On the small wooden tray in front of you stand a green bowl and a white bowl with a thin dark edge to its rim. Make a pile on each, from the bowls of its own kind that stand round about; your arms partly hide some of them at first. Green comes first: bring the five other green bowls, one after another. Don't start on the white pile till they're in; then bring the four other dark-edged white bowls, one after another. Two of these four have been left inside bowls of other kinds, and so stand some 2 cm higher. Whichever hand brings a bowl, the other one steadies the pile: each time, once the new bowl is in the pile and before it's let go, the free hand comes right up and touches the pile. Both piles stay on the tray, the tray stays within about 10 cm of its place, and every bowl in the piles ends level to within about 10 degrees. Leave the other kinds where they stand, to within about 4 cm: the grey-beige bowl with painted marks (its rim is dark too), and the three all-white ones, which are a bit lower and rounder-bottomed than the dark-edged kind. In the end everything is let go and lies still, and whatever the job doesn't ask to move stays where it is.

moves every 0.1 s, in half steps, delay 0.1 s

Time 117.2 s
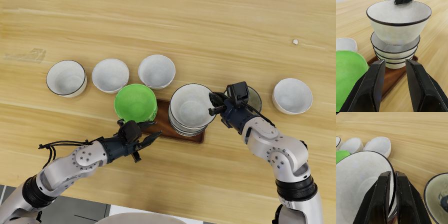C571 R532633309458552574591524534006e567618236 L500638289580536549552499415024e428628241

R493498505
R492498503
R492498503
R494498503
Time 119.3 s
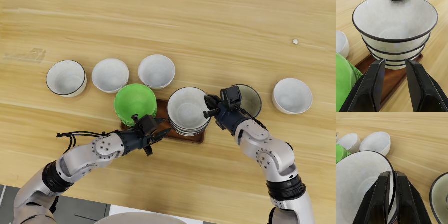C571 R531640310458551575591523535006e566621235 L506645293576547546552499415024e435630249

R499510496 L511506505
R499508496 L510504503
R497508496 L508500503
R497508496 L506500501
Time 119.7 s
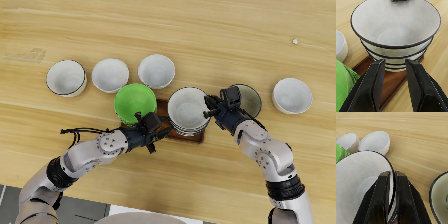C571 R531640310458551575591523535006e566622235 L508646294575549545552499415024e437630251

R497508496 L504500501
R497506496 L504498501
R499502496 L504498501
L504496501
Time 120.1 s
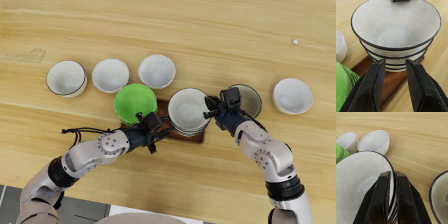C571 R531641310459552575591523534006e566622235 L508646294575550545552499415024e437630251

L504496501
L504496499
L502496502
L502496502
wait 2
R498500500498498502519
R498500500498498502519
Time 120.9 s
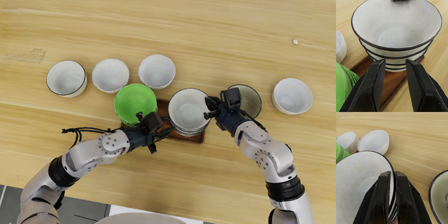C571 R531641310459552575591523534008e566622235 L508646294574550544552499414024e437630252

R500502500500500502514
R507502505
R507502505
R505502503
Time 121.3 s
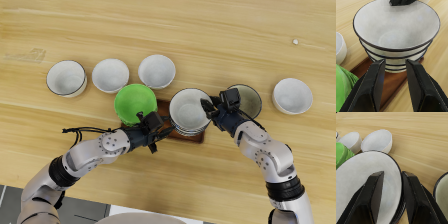C571 R530641309456551574590525536023e566622234 L508646294575549545552499414024e438630252

R504502501
R502494500 L481494491
R502488500 L465486481
R501478496 L443474482500494500500
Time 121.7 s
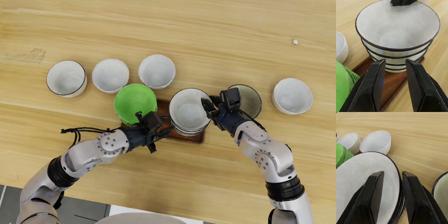C571 R530641310458551575591525535023e566622235 L507645294575548545552499415024e436630251

R501468496502498500500 L436470489498488498500
R501468492504496499500 L426474508496480499500
R501472490504494499500 L425480525495474497500
R499480490 L443490524496478499500
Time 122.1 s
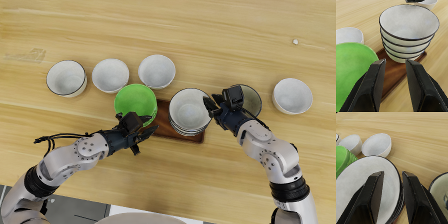C571 R531637309458551575591523536023e567620235 L496639294572547551559498419024e430627246

R498488488502496500500 L441500526496478499500
R498488488504496499500 L432504532494474499500
R502490488504496499500 L424508535494470499500
R502492484504494499500 L424506537494470499500
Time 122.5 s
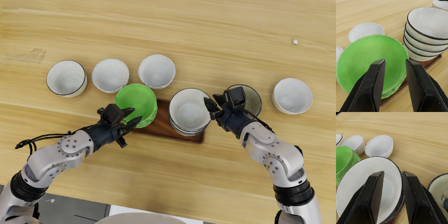C571 R531634307456550575590522538023e568620233 L485638299565546561570495429024e426626242

R503494481506494499500 L420508537494468499500
R504494483508494499500 L422508537494470499500
R505494481510492499500 L422510535494470497500
R507496479510492499500 L418514538494468499500
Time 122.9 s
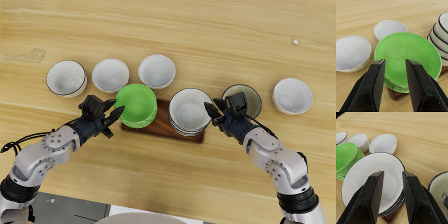C571 R531634304453548574588521542023e569619230 L474638306554546570581492442024e425625239

R507498477510492497500 L422516533494470499500
R505496477512492496500 L420518533494470499500
R505496475512490496500 L416520536494468499500
R507494477512490496500 L418520534494470499500
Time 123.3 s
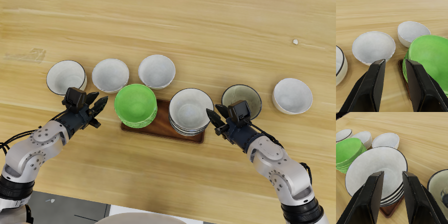C571 R532635300450545574586518548023e571619225 L462640312543546578590488458024e424625238

R507494477512490496500 L420520533494470499500
R507496475512490496500 L418518536494470499500
R507498475512492496500 L422516533494470499500
R507496475512492496500 L420518531494470499500
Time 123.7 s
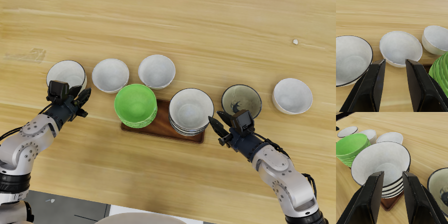C571 R533635295446541573583514553023e572618219 L449642319530547583595485474024e424625239

R507494475514490496500 L418520534494468499500
R507496477512490496500 L420518531494468499500
R507496477512490496500 L418520532494468499500
R507496475512490496500 L419520529494470499500
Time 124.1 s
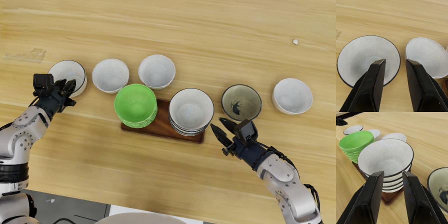C571 R534635291443537573581510558023e572618213 L437644326516549586598482491024e426625243

R507498475510492497500 L425520527494472499500
R504496483508494497500 L448518515494482499500
R502498488508496497500 L457518510494486499500
R502500488506496497500 L461514509494486501500
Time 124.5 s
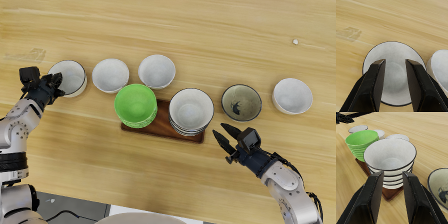C571 R535634288440534572578506562023e572617209 L427646331505550587598480506024e427624247

R504502487504496497500 L461512509494486501500
R503500490 L469512506494488501500
R503502492502498498500 L472512504494492503500
R503504492 L476510503496494503500
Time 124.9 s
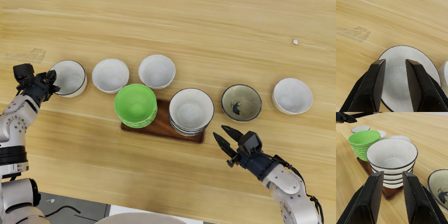C571 R535634286439533572577503564023e572617207 L422647333499551586597479514024e428623249

R503502492502496498500 L478508503496494503500
R503502492 L476506503496492503500
R505504491 L480506505496494501500
R505506493 L484508502496496503500
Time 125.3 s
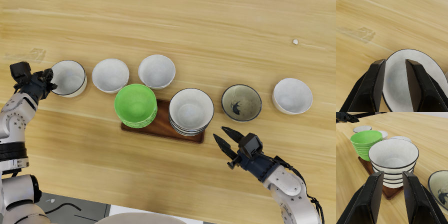C571 R535634285438532571576502565023e572617207 L419648335496551586596479518024e428622251

R503504495 L490506497
R503504495 L494504497
R503504495 L495504497
R503504495 L495504497
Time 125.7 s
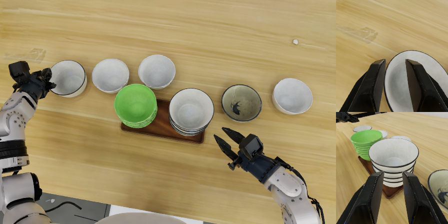C571 R535634285438532571576502565023e572617206 L418648335494552585596479519024e428622252

L495502497
L495502497
L495502497
L497502496
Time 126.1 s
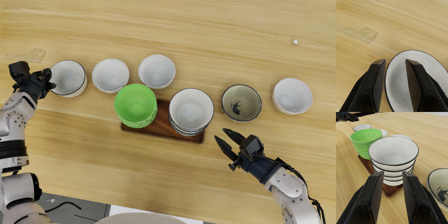C571 R535635284438533571576502565023e572617206 L417649335494552585596480519024e428621252

L498502498
L494510499
L492518501
L490530503
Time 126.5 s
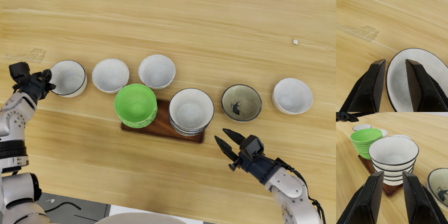C571 R536635284438533571576502565023e572617206 L417649334494553585596480519024e428621252

L493538505
L499536504
L501530504
L503516504
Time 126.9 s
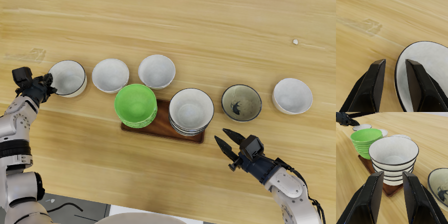C571 R536635284438533571576502565023e572617206 L415656334494553584596480520024e430622253

L505506503
L505500503502500498476
L506498503502500498476
L505500503502500498489
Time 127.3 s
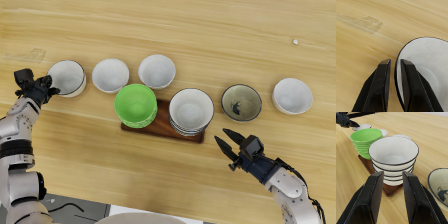C571 R536635284438533571576502565023e572617206 L415658334494553584596480520009e430623253

L505500503500500498495
L504500501500500500495
L504500501500500500495
L504486501
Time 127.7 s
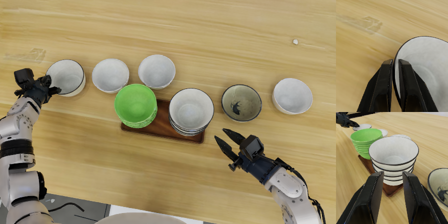C571 R536635284438533571576502565023e572617206 L415658335493553585596480520006e430623253

L502474500
L502444500
L496414503
L499430504
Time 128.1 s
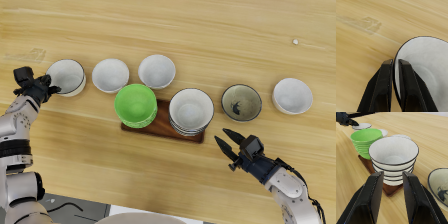C571 R536635284438533571576502565023e572617206 L416654334493555583596481520006e429622253

L503460506
L501480506
L497482506
L495482507506500499495
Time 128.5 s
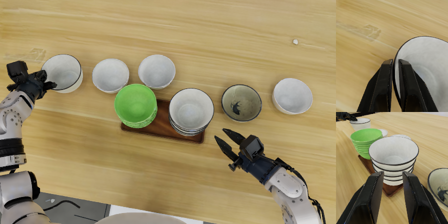C571 R536635284438533571576502565023e572617206 L416649334494555583596481520006e428620252

L495482507506500499495
L497486505
L496490503
L498494502
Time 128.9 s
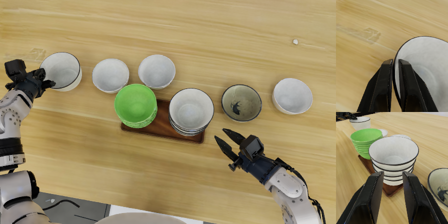C571 R536635284438533571576502565023e572617206 L416647335494554584596480519006e428620253

hold
hold
hold
hold
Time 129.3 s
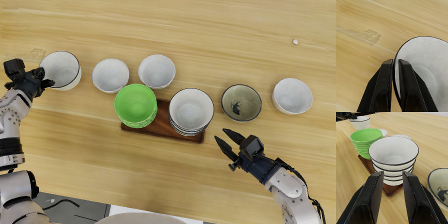C571 R536635284438533571576502565023e572617206 L416646335494553584596480519006e427620253

L522492495500506500495
L543482490500514500495
L567472487500522500495
L574468484500524500495
L578468483498524498495
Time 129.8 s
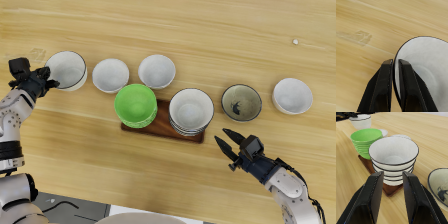C571 R536635284438533571576502565023e572617206 L423643334501552585597480511006e427620251

L553480487498516498495
L550482485498516500495
L561474486500518500495
L576470481500524498495
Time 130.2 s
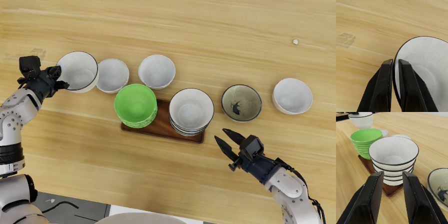C571 R536635284438533571576502565023e572617206 L433638332510553584598480500006e427620251

L557480486498518498495
L561482486498518498495
L567480485498520498495
L582474483500526498495
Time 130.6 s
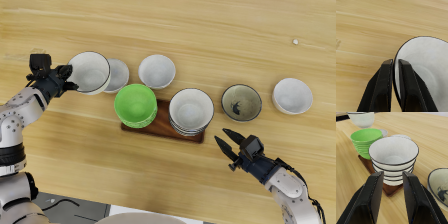C571 R536635284438533571576502565023e572617206 L443633329520552583598481489006e427620252

L559484486498518498495
L562490483498518498495
L572492482496522499495
L588486480498528498495
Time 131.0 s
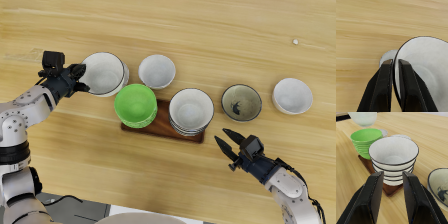C571 R536635284438533571576502565023e572617206 L454628327529552580596480478006e429620255

L562494483498520500495
L564500481496518501495
L572500482496520501495
L590494477498528498495e517492520
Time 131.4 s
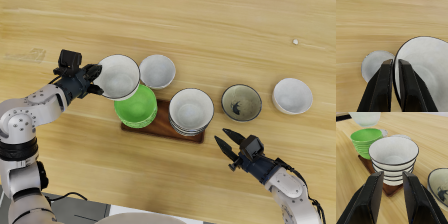C571 R536635284438533571576502565023e572617206 L466626325539552576592480467006e432620258

L562500483496520501495e504490512
L564500483496520499495
L574496482498520498495
L586496480498524498495
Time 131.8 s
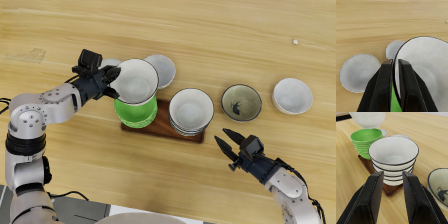C571 R536635284438533571576502565023e572617206 L477624322548552571587481455006e435618261

L564500483496518499495
L562502481496520501495
L570506480496520501495
L588502478496526499495
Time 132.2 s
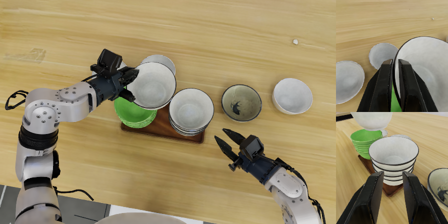C571 R536635284438533571576502565023e572617206 L489622320556551565581480445006e439617265

L562506483496518501495e520492515
L559510486496516501495e520492513
L562512483498518500495
L570508480497520496495
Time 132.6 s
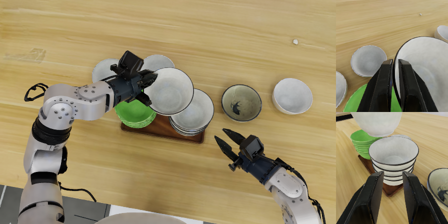C571 R536635284438533571576502565023e572617206 L500622317563552557574480436006e443616268

L551508487498514500495
L541514490498510500495
L535516493498508500495
L531518494498508498495
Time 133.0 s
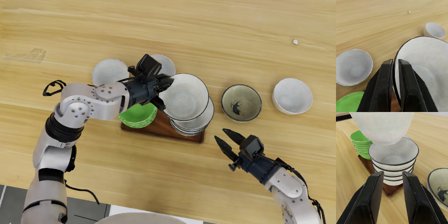C571 R536635284438533571576502565023e572617206 L509623314568552552569480430006e447616269

L525516494498506498495
L523512493500506498495
L521514493
L521514493498506500495
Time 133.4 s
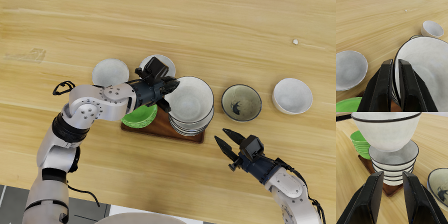C571 R536635284438533571576502565023e572617206 L512625314570552550567480428006e449617269

L523514493498506500495
L519512493
L514504496
L510502497
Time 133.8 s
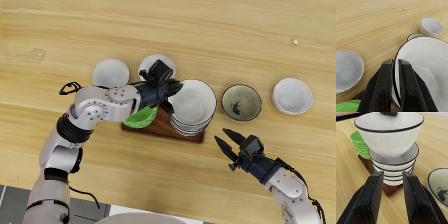C571 R536635284438533571576502565023e572617206 L514627313570552548565480427006e450617269

L510502497
L510502497
L510502497
L508500497
hold
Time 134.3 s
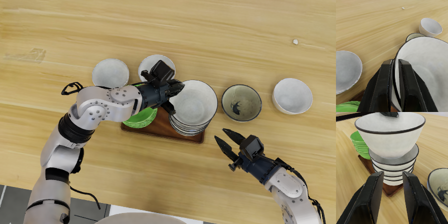C571 R536635284438533571576502565023e572617206 L515628313571552548565479427006e450617269

hold
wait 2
R496504503 L501502504
R495508507 L501506508500500498495
R489516512498500498500 L503514508
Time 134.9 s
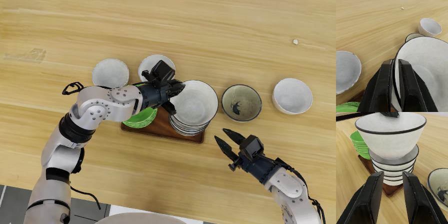C571 R535635284438533571576502565023e572617206 L515628313571552547564479426006e451617269

R488522514495500497500 L501522508498500498495
R486526514495500495500 L499530504
R486528514493500495500 L498536500
R491520509 L498524500
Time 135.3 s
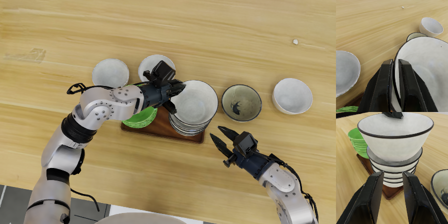C571 R533637287438535570575501566023e571619209 L516631314572552547564478426006e450618269

R491518509 L498520500
R491516509 L498520500
R491512509498500498500 L498522500
R493510509 L498518500
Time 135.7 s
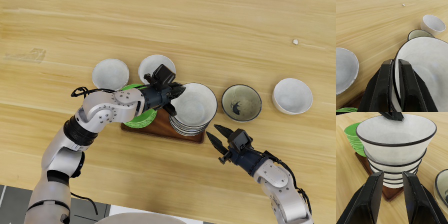C571 R531640288438536570575501566023e571620211 L516634314572552547564478426006e450620268

R491508509495500497500 L498516500
R491506511 L498514498
R489504510 L498510498
R491504507 L498508498
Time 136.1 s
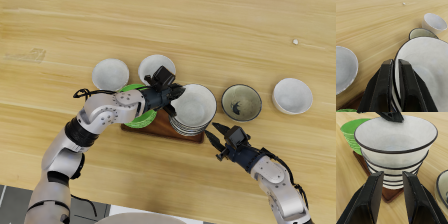C571 R530641290439539569575501566023e571621213 L516636315572552547564478426006e450621267

R493502507 L498506498
R495502505 L498506498
R494502503 L498504498
R494502501 L498504498
